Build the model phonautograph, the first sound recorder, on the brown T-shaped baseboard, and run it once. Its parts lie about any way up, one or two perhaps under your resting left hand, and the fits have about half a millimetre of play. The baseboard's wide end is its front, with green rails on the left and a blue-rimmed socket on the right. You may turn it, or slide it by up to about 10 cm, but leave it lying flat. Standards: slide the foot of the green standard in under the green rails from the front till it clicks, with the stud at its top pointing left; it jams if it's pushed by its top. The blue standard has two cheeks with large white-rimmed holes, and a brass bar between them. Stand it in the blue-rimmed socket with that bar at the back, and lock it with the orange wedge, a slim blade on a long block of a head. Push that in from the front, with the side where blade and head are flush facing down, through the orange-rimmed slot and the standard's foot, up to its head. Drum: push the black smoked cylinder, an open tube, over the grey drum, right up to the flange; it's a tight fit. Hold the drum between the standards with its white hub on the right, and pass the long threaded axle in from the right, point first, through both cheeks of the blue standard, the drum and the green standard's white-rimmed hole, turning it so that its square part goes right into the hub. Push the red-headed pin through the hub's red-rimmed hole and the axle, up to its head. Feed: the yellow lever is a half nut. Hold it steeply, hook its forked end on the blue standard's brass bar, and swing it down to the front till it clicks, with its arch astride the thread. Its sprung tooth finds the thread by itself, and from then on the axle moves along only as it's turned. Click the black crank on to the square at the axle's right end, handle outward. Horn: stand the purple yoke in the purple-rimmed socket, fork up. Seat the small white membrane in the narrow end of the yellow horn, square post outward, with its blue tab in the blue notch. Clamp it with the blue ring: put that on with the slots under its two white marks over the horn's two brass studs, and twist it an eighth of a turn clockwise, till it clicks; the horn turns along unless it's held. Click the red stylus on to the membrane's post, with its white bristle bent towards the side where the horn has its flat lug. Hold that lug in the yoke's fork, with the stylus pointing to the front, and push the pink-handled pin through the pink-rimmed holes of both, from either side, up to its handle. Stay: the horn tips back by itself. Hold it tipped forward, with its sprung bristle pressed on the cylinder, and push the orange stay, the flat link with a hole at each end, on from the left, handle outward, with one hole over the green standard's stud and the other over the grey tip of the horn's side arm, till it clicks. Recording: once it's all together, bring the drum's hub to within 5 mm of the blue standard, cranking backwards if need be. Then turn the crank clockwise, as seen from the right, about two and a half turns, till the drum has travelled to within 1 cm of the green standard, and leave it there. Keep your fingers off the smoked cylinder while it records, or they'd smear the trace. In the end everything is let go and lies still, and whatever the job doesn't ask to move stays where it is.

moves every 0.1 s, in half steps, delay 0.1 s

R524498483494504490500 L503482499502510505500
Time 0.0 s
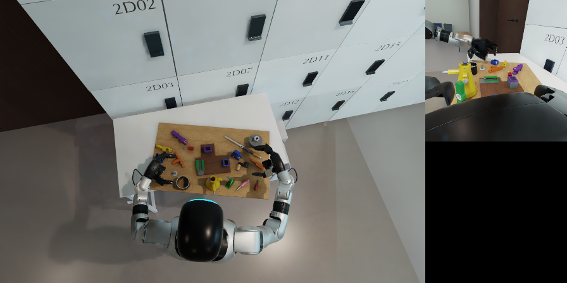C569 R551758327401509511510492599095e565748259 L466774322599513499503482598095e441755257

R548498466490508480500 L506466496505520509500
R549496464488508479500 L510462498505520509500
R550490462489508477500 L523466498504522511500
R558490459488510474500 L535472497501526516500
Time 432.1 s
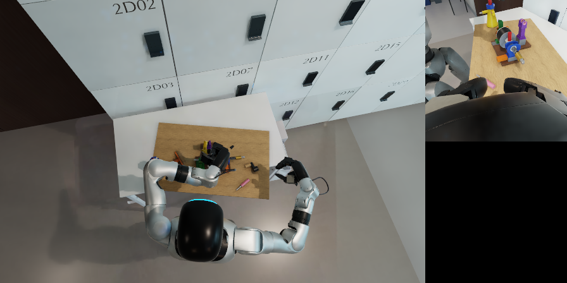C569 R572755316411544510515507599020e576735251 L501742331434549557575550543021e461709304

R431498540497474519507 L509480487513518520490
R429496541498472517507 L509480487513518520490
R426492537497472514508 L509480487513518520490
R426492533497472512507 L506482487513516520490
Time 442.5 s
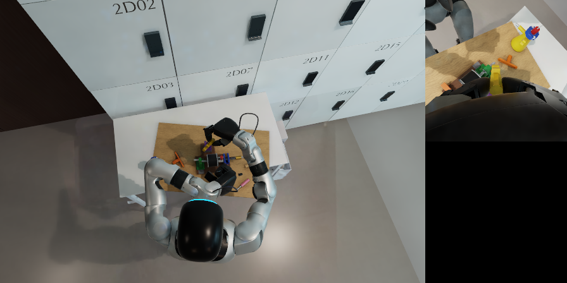C569 R508734340451584476423470556011e555727291 L508738308451570553583556503027e462706304

R544510515538492476492 L509492482463492471500
R545514513537490474492 L509492482463492471500
R543516508536488473492 L507490486463490471500
R543518503534488472492 L507490486464492469500
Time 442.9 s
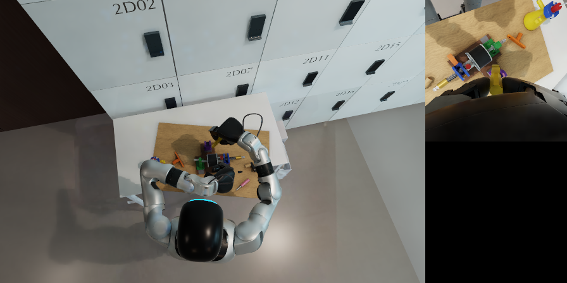C569 R515736342464593494415470544011e559726289 L509738306462586532591542497027e457710304

R543520499533486474492 L505488489464492469500
R543520494531484473492 L503488490464490469500
R538522490529480472492 L503488490466490470500
R536526486527478471492 L501486494467490468500
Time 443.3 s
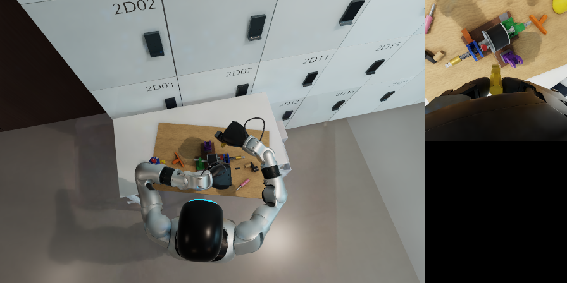C569 R522739342480598510407478531011e563725286 L509738303476597510597525495027e452714302

R531528482524476474492 L500486496468490469500
R527528482519478476492 L499486497471490473500
R520522486513482482492 L501488498479494479500
R515518487509486487492 L500488500485494481500
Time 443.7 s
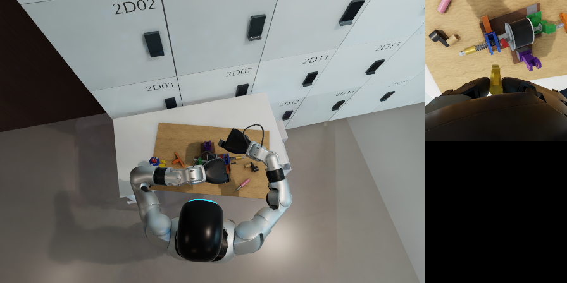C569 R527744339493598521402490515011e566725284 L508737303492599490600508499027e447718300

R512516490507488490492 L498490499487496485500
R511514492506490492492 L498492499488496488500
R511514492505492494492 L498492499490498488500
R511514492505492494492 L498492499492498489500
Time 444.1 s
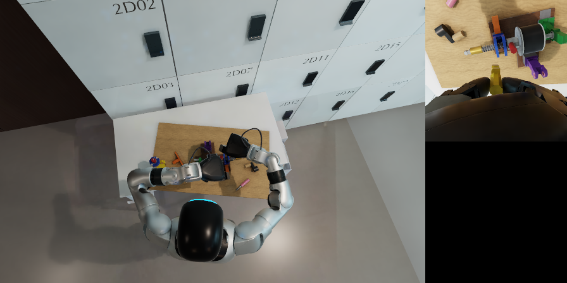C569 R528748337497597524400496506011e567726282 L508736303500598482600500503027e444720299

R508512493505492494492 L497494501492498489500
R509510495503494495492 L500494500493498492500
R508506497 L500494500496500494500
R507502499 L501494498
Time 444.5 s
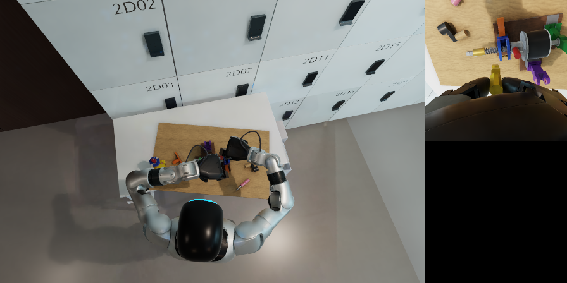C569 R528750335500596527400499501011e568726282 L507736303505597478600496505027e443722298

R508498502 L501494498
R508498502 L501494498
R508498502 L501496498
R507498504
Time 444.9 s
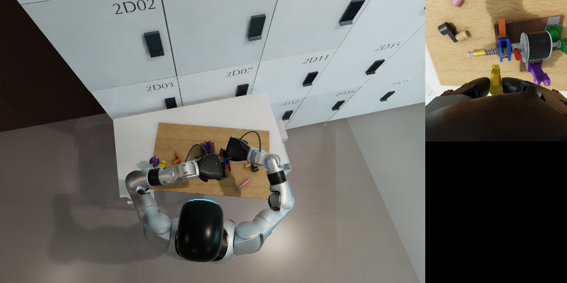C569 R528750335500596526400500500011e568726282 L507736303506597477600495505027e443722297

R504500502
hold
hold
hold
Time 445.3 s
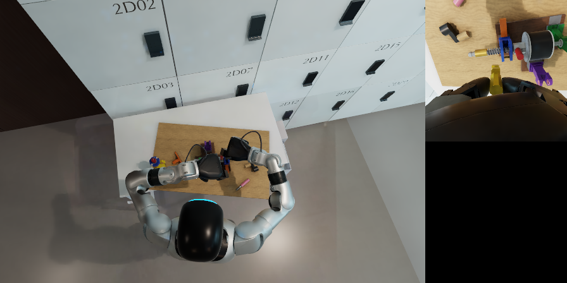C569 R529750335500597526400500501011e568726281 L507736303506597477600495505027e442722297

hold
R493516492503490499492 L494498504487494489500
R488534483504480495492 L488496505477488480500
R484538483503480495492 L482496509471482473500
R480532486499482497492 L480494510473480469500
R478526491497488501492 L477494511473480469500
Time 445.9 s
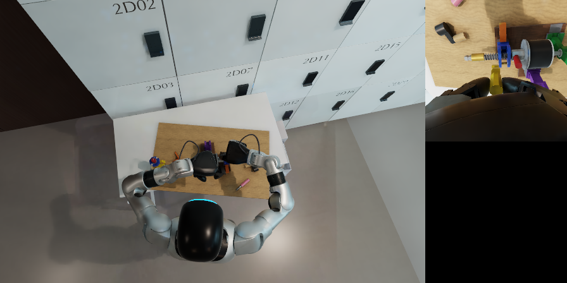C569 R527754333498596528400500493011e568728281 L505736304520592466598485515027e438725293

R477526493496490503492 L476494513475480470500
R485518495499494502492 L473496514475478470500
R492508498 L468500515476476471500
R498504499 L464500514478474472500
